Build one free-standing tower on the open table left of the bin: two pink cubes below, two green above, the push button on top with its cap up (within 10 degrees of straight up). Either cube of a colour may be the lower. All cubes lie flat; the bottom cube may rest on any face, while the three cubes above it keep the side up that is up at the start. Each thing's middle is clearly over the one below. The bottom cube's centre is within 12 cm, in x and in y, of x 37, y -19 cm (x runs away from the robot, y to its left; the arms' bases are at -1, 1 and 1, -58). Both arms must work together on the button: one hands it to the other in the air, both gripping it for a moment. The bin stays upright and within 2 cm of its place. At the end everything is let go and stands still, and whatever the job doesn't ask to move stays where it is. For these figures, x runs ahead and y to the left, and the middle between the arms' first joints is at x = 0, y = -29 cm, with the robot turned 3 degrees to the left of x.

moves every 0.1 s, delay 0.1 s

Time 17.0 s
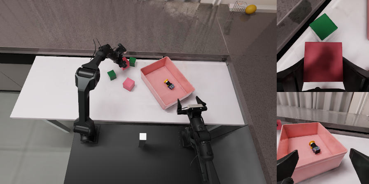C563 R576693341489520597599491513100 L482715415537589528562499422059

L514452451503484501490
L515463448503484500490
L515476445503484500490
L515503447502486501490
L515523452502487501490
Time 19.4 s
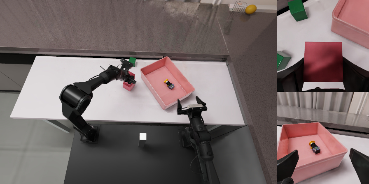C563 R576693341489520597599491513100 L492707381525587542584502445058

L500505500
L500505500
L500504501
L500504501
L500503500
L500502500
L500502500
L500502500
L500506499499500500490
L499509498
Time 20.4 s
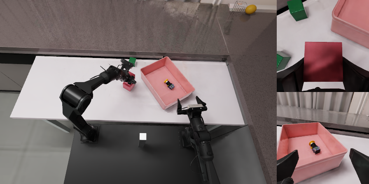C563 R576693341489520597599491513100 L492708381525587541584502445058

L498513498498500499490
L497516498497499498490
L497513499
L497510500
L497506500499499500525
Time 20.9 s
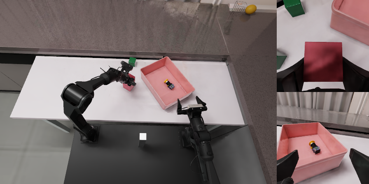C563 R576693341489520597599491513100 L492712380527588540583500445058

L497506500499499500525
L497506499499499500520
L497503500
L498502501
L498501501
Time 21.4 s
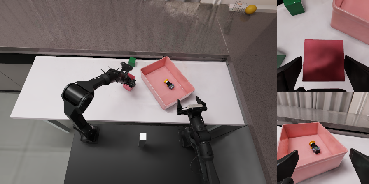C563 R576693341489520597599491513100 L491713379527588540583500445082

L498501501
L495493497
L493484494
L490463489499501501500
L488447486499503501500
L485437490498507501500
L483434495497510501500
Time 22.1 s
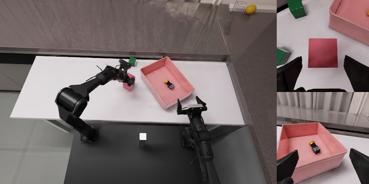C563 R576693341489520597599491513100 L489699377527588539582500443082

L473458505496514502500
L464480512495515502500
L455509519495517502500
L452528524494517501500
L453541525494517501500
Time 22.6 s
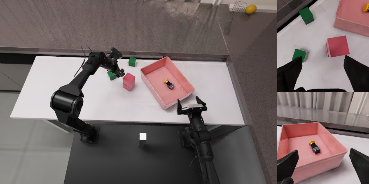C563 R576693341489520597599491513100 L472691384530590531569502427082

L456544525495517500500
L464541521496516499500
L471537517497515498500
L483526510497510497500
L493516505498507497500
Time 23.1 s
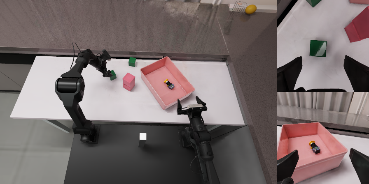C563 R576693341489520597599491513100 L455710394531593520552501415082

L500504501498503496500
L504498499499501495500
L506495497498500495500
L506495497498500495500
L506495496498500495500
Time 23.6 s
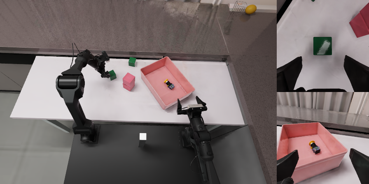C563 R576693341489520597599491513100 L454713396531593520549502413082

L506495496497500495500
L506495496497499495500
L506495495497499495500
L506495495497499495500
L506495495497499495500
L506495495497499495500
L506495495497499495500
L506495495497499495500
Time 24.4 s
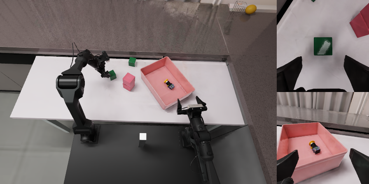C563 R576693341489520597599491513100 L454712396532593520549502413082

L505495495497499495500
L504496495498500496500
L503498496
L502498497
L502498497
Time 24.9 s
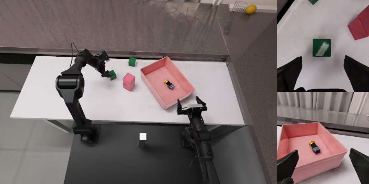C563 R576693341489520597599491513100 L455712396534592520551499414082

L502499497
L502499497
L502499497
L502499497
L502499497
L501499497
L501499497
L500499498
hold
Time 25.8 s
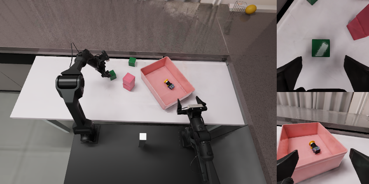C563 R576693341489520597599491513100 L455712395535592519550499414082

hold
L503508500500500501500
L506516501500501502500
L510531504
L513544508500501503500
L514546509501501503500
L514541508
L510529506
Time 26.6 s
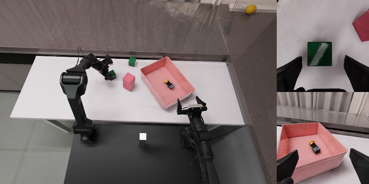C563 R576693341489520597599491513100 L459726397533592518549499413082

L507519505
L504510502501500501460
L503506501500500501460
L502504500500501501460
L502503499500501501460
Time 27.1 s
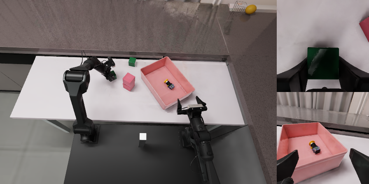C563 R576693341489520597599491513100 L460730398533592519550500413049

L502503500500501501460
L502503500500501501460
L502496500
L503488500501501501490
L505471500502498502490
L508454499502496502490
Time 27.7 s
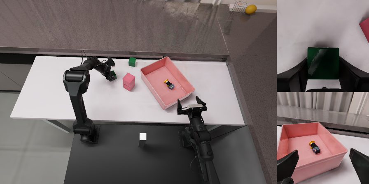C563 R576693341489520597599491513100 L461728398533593519551500414049

L513437496503492501490
L516428493503488500490
L521426489503486500490
L524426487502485500490
L531433484502484500490
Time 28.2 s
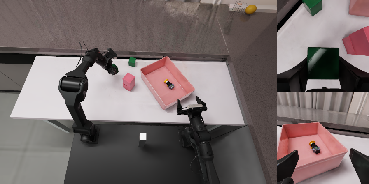C563 R576693341489520597599491513100 L467704395530592524562500421049

L536439481503483500490
L542462478503483500490
L546482477503484500490
L541506482504486500490
L535521487504487500490
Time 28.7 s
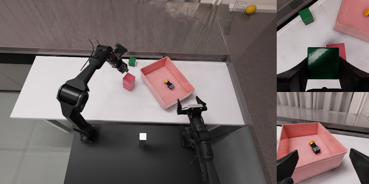C563 R576693341489520597599491513100 L486687383524593528578499438049

L522521498506491500490
L514515505507494500490
L507506510507497500490
L503501512507499501490
L503499511507500501490
